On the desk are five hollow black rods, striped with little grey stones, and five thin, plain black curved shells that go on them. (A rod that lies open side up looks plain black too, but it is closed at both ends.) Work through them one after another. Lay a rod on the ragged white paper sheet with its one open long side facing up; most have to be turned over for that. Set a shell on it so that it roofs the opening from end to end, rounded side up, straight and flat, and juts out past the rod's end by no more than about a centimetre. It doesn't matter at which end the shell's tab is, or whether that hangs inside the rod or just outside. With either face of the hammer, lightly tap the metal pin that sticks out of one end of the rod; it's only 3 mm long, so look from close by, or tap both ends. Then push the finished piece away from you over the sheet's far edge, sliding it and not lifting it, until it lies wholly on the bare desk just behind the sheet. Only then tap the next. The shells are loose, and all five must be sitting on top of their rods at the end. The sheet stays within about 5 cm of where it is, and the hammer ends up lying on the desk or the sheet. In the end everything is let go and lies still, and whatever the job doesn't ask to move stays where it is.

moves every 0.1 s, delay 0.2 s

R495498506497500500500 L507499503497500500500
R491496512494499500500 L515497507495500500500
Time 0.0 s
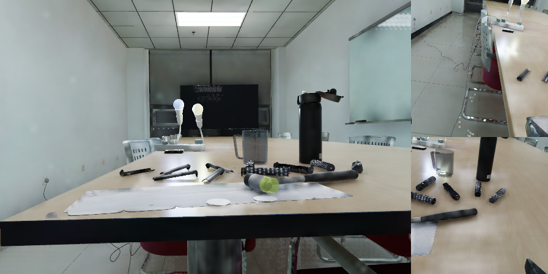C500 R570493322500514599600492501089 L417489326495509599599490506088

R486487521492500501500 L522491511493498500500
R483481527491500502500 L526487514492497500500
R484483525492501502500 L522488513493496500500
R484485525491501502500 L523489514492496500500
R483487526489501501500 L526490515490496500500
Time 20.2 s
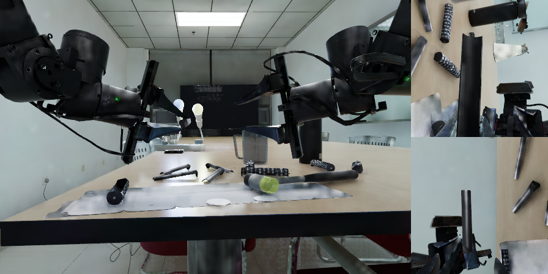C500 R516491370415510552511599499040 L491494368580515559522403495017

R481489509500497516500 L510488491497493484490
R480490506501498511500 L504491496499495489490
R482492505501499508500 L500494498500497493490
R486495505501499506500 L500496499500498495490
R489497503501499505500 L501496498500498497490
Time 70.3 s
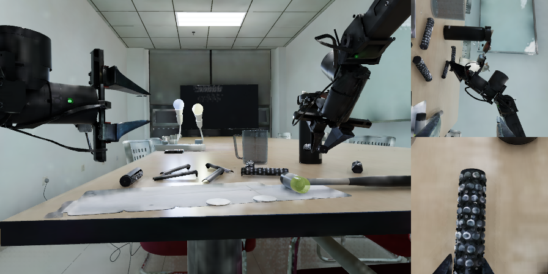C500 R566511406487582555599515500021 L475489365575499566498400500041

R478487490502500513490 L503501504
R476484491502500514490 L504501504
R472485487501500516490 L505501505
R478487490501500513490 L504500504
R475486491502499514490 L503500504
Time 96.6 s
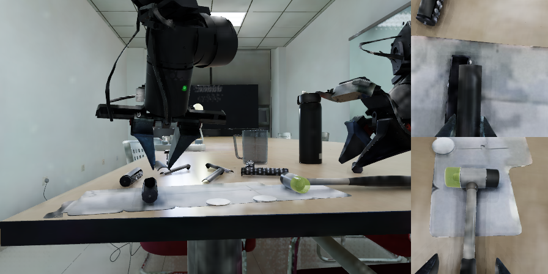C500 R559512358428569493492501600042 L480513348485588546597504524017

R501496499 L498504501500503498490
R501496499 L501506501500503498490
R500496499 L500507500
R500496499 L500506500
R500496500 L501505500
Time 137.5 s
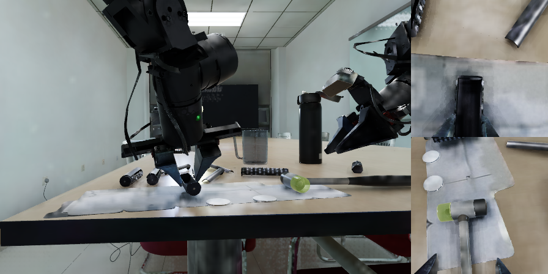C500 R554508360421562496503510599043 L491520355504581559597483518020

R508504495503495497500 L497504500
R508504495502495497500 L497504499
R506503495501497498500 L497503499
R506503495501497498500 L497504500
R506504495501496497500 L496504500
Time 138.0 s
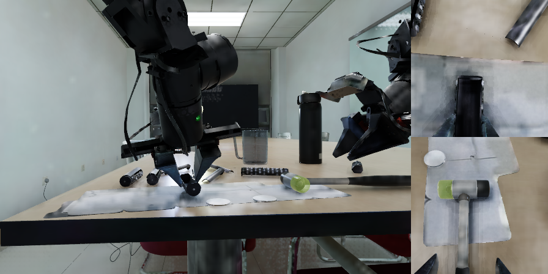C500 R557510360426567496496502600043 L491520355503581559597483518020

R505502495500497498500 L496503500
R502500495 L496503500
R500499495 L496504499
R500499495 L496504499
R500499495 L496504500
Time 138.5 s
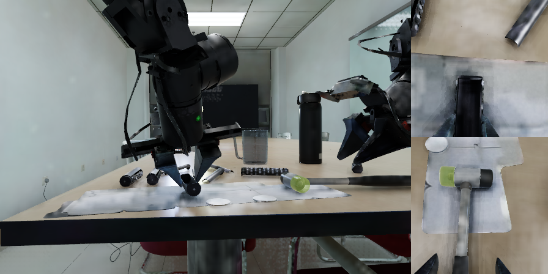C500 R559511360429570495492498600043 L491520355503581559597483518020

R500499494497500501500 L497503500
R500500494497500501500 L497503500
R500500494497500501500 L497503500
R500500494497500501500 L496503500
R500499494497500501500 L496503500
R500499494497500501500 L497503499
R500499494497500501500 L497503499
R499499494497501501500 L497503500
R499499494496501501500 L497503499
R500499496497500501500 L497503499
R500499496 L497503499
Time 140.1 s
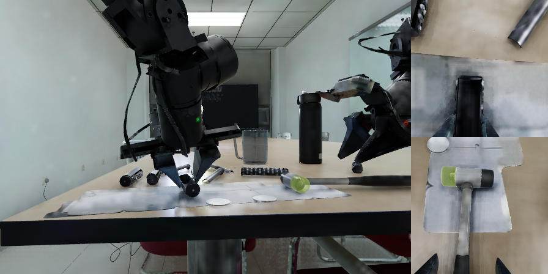C500 R559511360429570495491498600043 L491520355502581559597483519020

R499500496
R499499497
R499499497
R499499497
R499499497
R499499497
R499499497 L500500500500500500517
R499499497 L500500501500500500517
R499499497 L500500500500500500513
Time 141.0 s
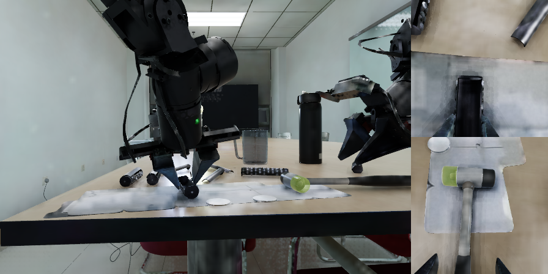C500 R559511360429570495491498600043 L490521355502581559597484519022

R500499498
hold
hold
hold
L500491501
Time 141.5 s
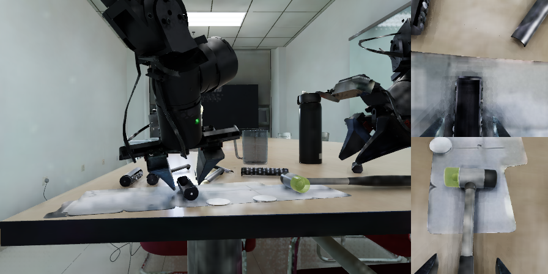C500 R559511359429570494492500600043 L490521355502581559597484519035

L500482501
L497473509502505500500
L495469516503509501500
L491480527503514502500
L489490532503519503500
L493496524502515501500
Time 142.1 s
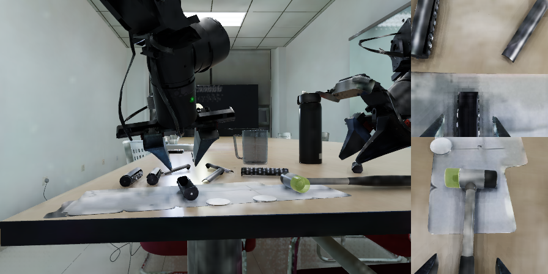C500 R559511359428570494492500600043 L488512360505580560598486512035

L496497525503516501500
L495499528504519502500
L496498525504516501500
L495496528504517501500
L496496531504520502500
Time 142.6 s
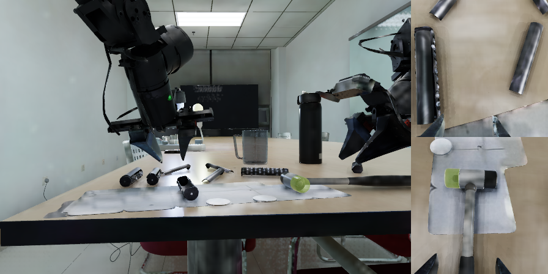C500 R559511359428569494492500600043 L481512373515578560599489490035

L496498526504516501500
L494498526504516501500
L497496528504519501500
L496496525504517501500
L495497521504514501500
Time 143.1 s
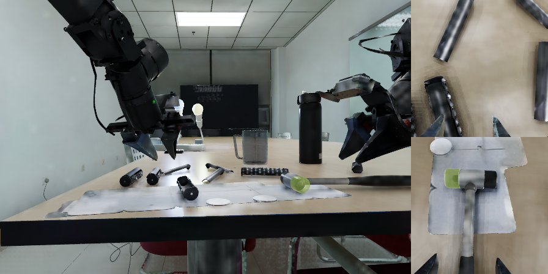C500 R559511359428569494492500600043 L478512386528577558594493465035

L498499517503513501500
L500498515502512500500
L500498513502511500500
L499498511502509500500
L501498506501507500500
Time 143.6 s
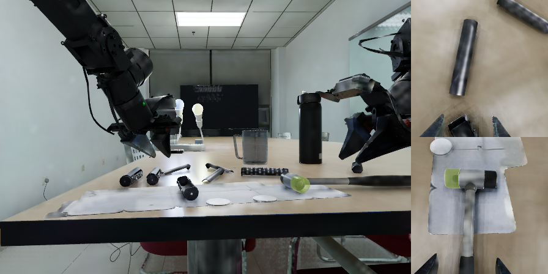C500 R559511359428569494492500600043 L474512395534575556587497451035

L502497505501506499500
L502497506501506499500
L502497507501506499500
L501498507501506499500
L501498506501505499500
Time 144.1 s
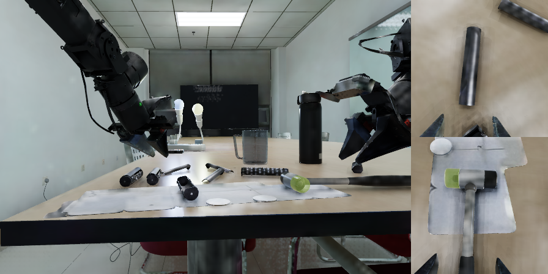C500 R559511359428569494492500600043 L473512398537575554584498445035

L503498503501504499500
L504497501501503499500
L505496501501503498500
L505496501501503498500
L505497501501502498500
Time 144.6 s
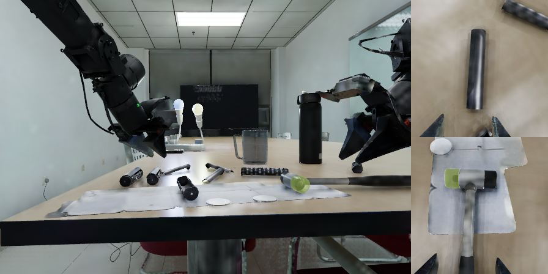C500 R559511359428569494492500600043 L472513400538575554582499443035

L504497501
L504497501
L504497501
L504497501
L503497501
L503497501
L503497501
L504498501
L507499505
L509501508
L514504514
L518507518
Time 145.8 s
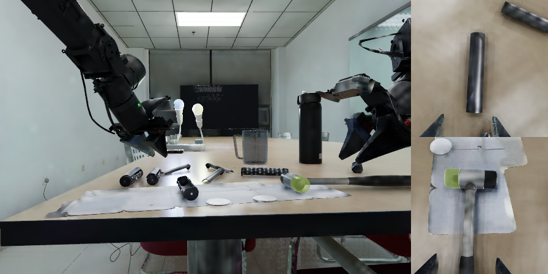C500 R559511359428569494492500600043 L472513401538575554582499443035

L514505512
L511506510
L510505512
L511507511
L508505506
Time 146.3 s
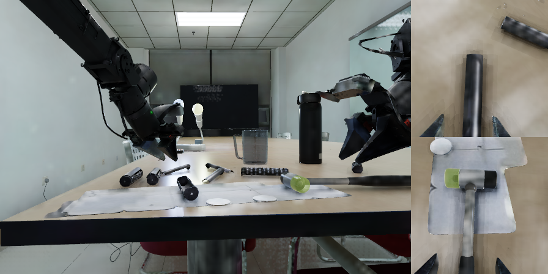C500 R559511359428569494492500600043 L478516409539574554582499442035

L506504504
L505504503
L505506503
L506505504
L505501504
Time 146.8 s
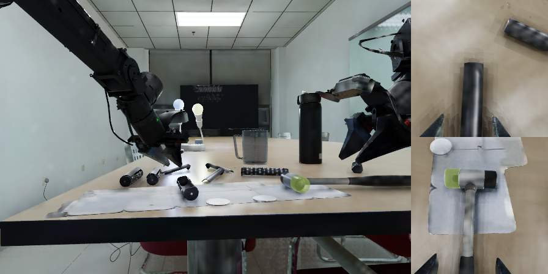C500 R559511359428569494492500600043 L480521410539576553581499442035

L504501503
L504503503
L504503502
L503502501
L503500500
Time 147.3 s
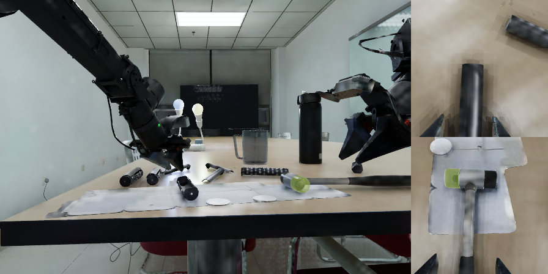C500 R559511359428569494492500600043 L480522411539575553581499442035

L503500500
L503500500
L503500500
L503500500
L503500500
L503500500
L503500500
L502500500
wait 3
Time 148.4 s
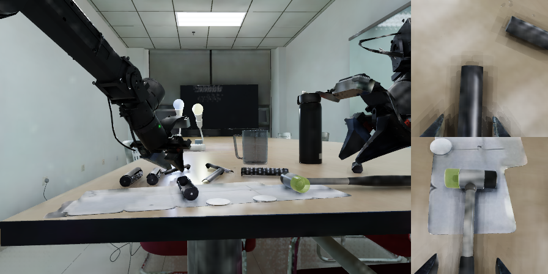C500 R559511359428569494492500600043 L481522411539575554581499442035

L501500499500500499465
L501500500500500499465
L500500500500500500478
L499500500500500500484
L499500499500500500484
L499500500500500500484
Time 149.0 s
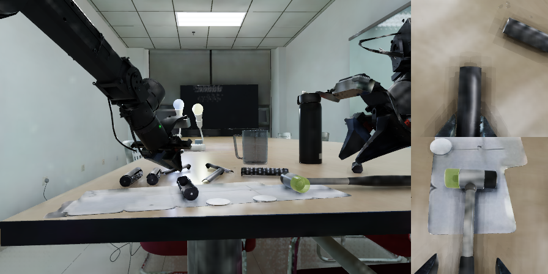C500 R559511359428569494492500600043 L481523411540574554581498442017

R500505499 L498491499
R500511498 L498482498
R501519498 L499473488499496501490
R502523499 L499464479499492500490
R501517500 L501472485501494500490
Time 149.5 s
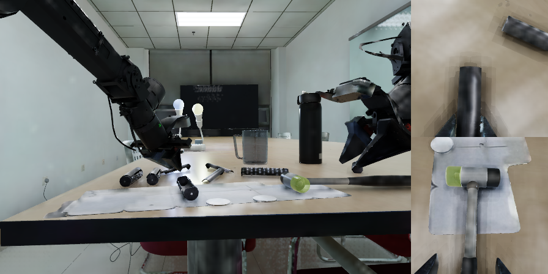C500 R559513358428569493492501600043 L481521410539575553582498442017

R501510501 L501485479500492500490
R500506502 L499497469498488501490
R500508501 L500493466499485501490
R500506500 L504487467501485500490
R500503500 L501489467501485500490
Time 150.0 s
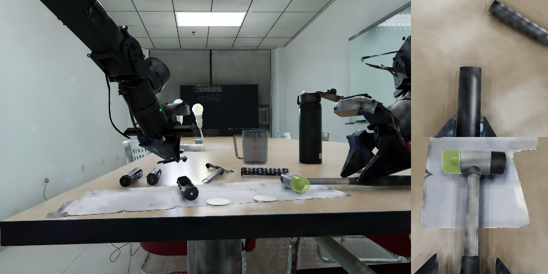C500 R560520358428569494492501600043 L482515395529578555589498455017

L499493466500484500490
L499494480501489500490
L499493480501489500490
L498494472500487500490
L498494465500484501490
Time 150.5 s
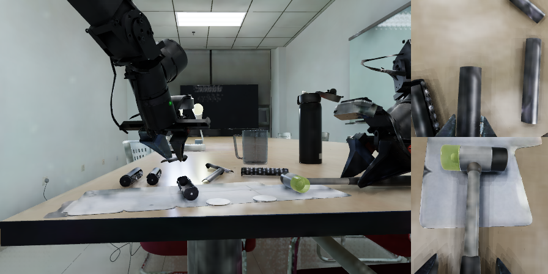C500 R560520358428569494492501600043 L483513381517579559596499472017

L500495476500489501490
L497496477499488501490
L495497471499486501490
L497497462499484502490
L498497475499489501490
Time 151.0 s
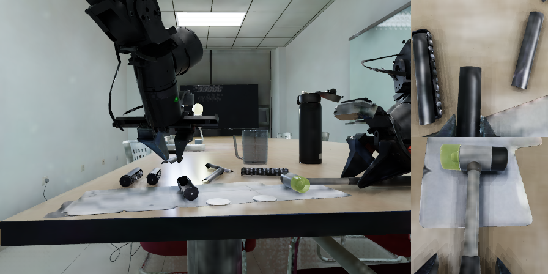C500 R560520358428569494492500600043 L483512367505580560600501491017

L495497479499489501490
L494496478500489502490
L496496475500489502490
L496497479500491502490
L494497485500492502490
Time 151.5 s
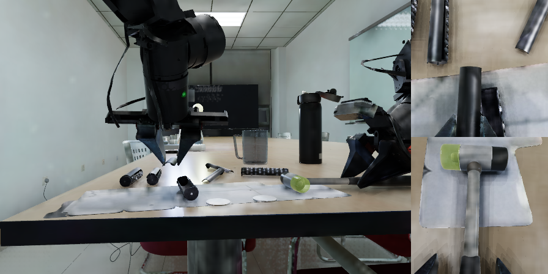C500 R559520358428569494492500600043 L485512354495581558600502505017

L493497490500494502490
L495497491500495502490
L495496493501495501490
L496496493501496501490
L496495493501496502490
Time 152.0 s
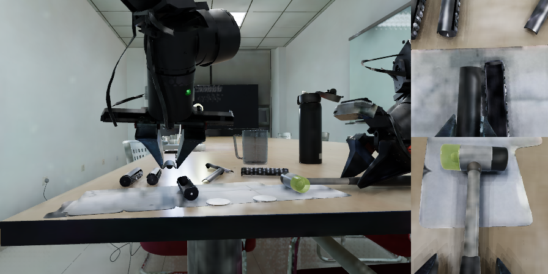C500 R559520358428569494492500600043 L485512348490582556599503513017

L495496492501496502490
L495496492501496502490
L495496496501497502490
L495497498501498502490
L495496501
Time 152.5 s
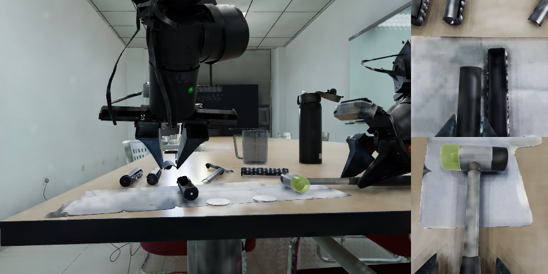C500 R559520358428569494492500600043 L485512345488582556598503517017

L495496501
L495496501
L495496501
L495496501
L495496501
L496497501
L498499500
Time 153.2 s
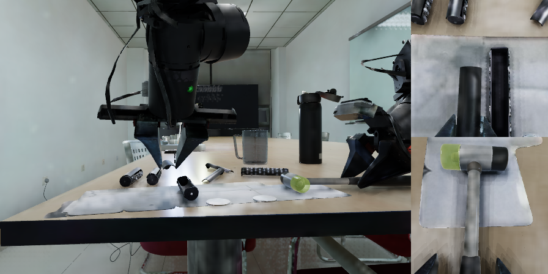C500 R559521358428569494492500600043 L484511345487582556598503518017

hold
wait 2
L502500503
L505501506
L510503511
L512506512
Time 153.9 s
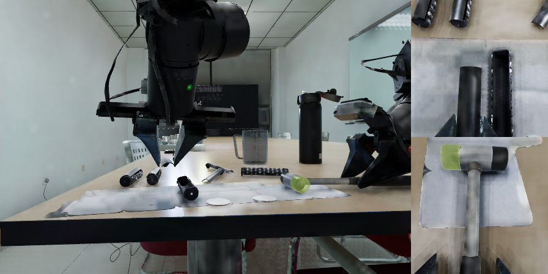C500 R559521358428569494492500600043 L484511345486581556598504519017

L510505510
L507506508
L506507507500500500490
L506507506
L505505505
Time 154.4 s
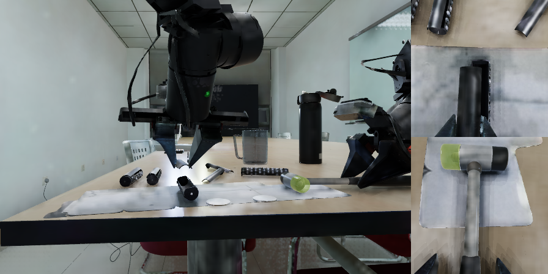C500 R559521358428569494492500600043 L489513350486581556598504519017

L504505504
L503507503
L502508503
L501508502
L501508501
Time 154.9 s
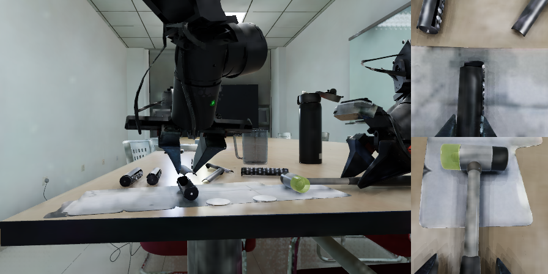C500 R559521358428569494492500600043 L491515351486581557598503519017

L501506501
L501504501
L500503501
L500503501
L500503500
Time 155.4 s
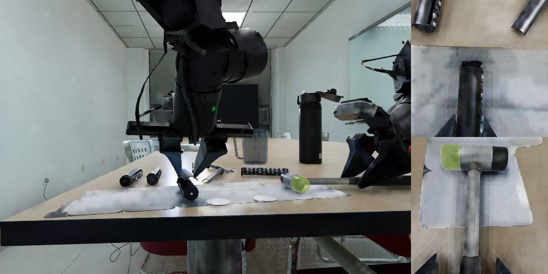C500 R559521358428569494492500600043 L491516351487581557598503519017

L500503500
L500503501
L501502501
L501502501
L501502501
L501502501
L501502501
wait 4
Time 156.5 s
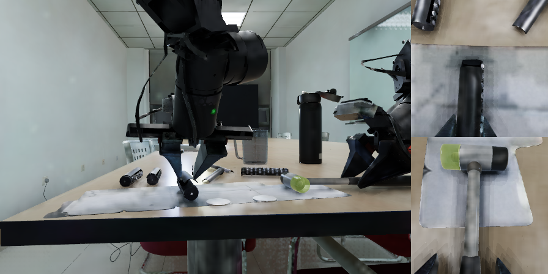C500 R559521358428569494492500600043 L491517351486581557598503519017

L500500500500500500515
L500500500500500500515
L500500500500499500513
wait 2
L498501499
L498501499
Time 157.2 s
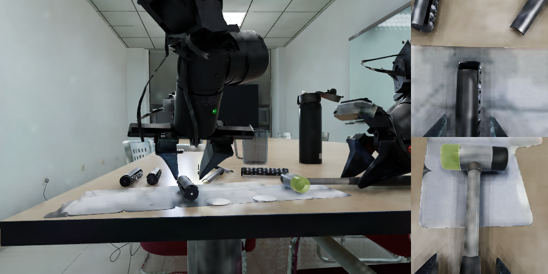C500 R559521358428569494492500600043 L491517351487581557598503519031

L498494499
L498487498500501501500
L498478494502504500500
L498471490503507499500
L497476483505512499505
L497484477506515499505
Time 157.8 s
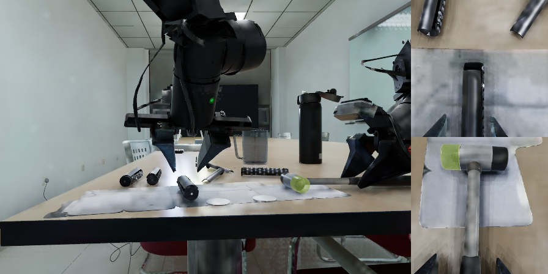C500 R559521358428569494492500600043 L490511350489580558599502516031

L499488476507517499505
L501488479507516498500
L502490485505513498500
L502492488504511498500
L502494489503509498500
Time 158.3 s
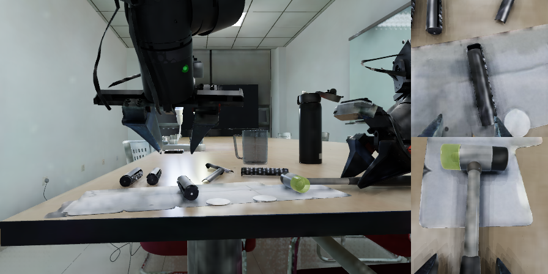C500 R559521358428569494492500600043 L488505340503575566600501493038

L502495489502508498500
L503496490502507498500
L502496491502507498500
L503496491502507498500
L503496492502507498500
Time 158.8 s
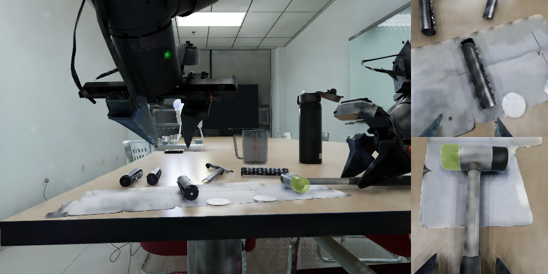C500 R559521358428569494492500600043 L487503335512572568598501483038

L503497492501506498500
L503498495501504499500
L503498497
L502499498
L502499499
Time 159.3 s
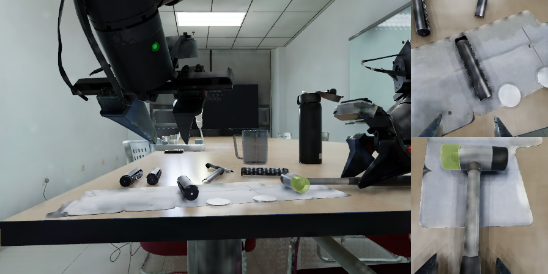C500 R559521358428569494492500600043 L487502333516571569597500477038

L502499499
L502499499
L502499499
L502499499
L502499499
L502499499
L502500499
hold
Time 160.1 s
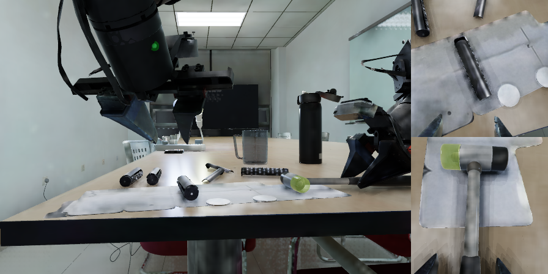C500 R559521358428569494492500600043 L487502333517570569597500476038

hold
R500500500500500500460
R500500500500500500460
R500500500500500500472
R500500500500500500484
R500500500500500500484
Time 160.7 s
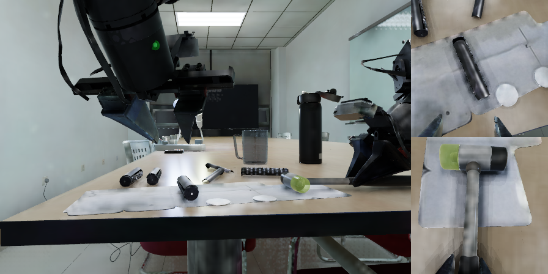C500 R559521358428569494492500600017 L488502333517570569597500476038

R500500500500500500484
R501493500 L485500498
R501486500 L470500496
R500484499 L471499498
R491475495 L486499500
R484468490501499501490 L497500500
R474473484500498500490
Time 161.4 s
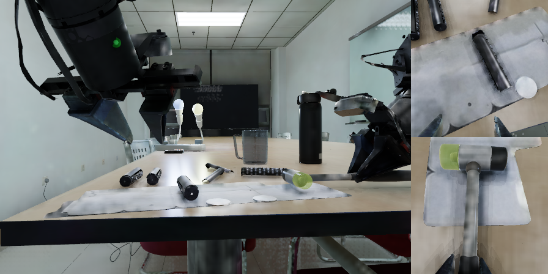C500 R560517357430571494491500600017 L479502332517571569597499476038

R468483480499498499490
R470491482
R470493484501500499490
R469493483502500499490
R468493483502499499490
